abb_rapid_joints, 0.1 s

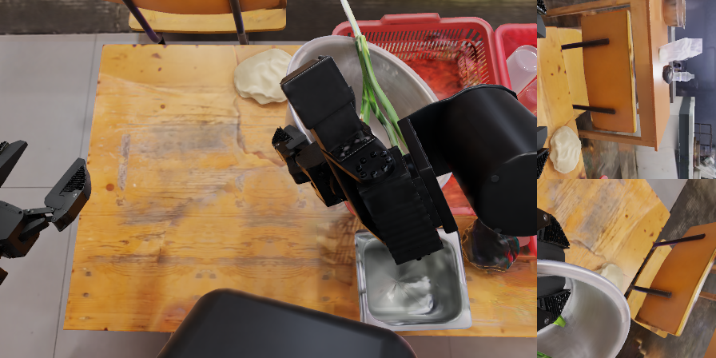R joints 70 -131 -89 -139 -144 27 -70, 384 -19 301, 62 30 -72, 55 -83 12, 14. L joints 22 10 52 -161 33 64 -37, 371 323 262, 92 -28 -28, -29 -96 2, 82. Camera 142 6 852, 29 2 -96, 1 -100 -2
T_ROB_R: MoveAbsJ [69.6,-130.8,-89.4,-139.3,-143.9,27.3,-69.5], vmax, fine, tool0;
T_ROB_R: g_MoveTo 13.9;
T_ROB_L: MoveAbsJ [22.4,10.3,51.6,-160.6,33.1,64.3,-36.7], vmax, fine, tool0;
T_ROB_L: g_MoveTo 82.4;

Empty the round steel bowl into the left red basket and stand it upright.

T_ROB_R: MoveAbsJ [69.6,-130.7,-89.4,-139.3,-143.9,27.3,-69.4], vmax, fine, tool0;
T_ROB_R: g_MoveTo 0.0;
